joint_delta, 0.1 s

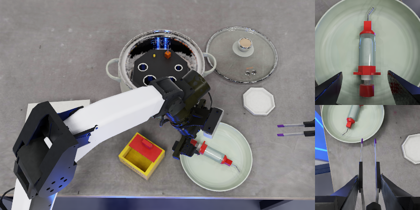R joints -26 91 87 -93 -27 -108, 256 -337 188, 6 46 -89, 98 -18 -3, 28. L joints -49 121 95 -46 24 65, 261 -96 60, -14 -48 -87, -90 43 -9, 59. Camera -1 5 754, 47 2 -88, 4 -100 0

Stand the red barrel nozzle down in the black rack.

R500500500500500500499 L502521513493513520501
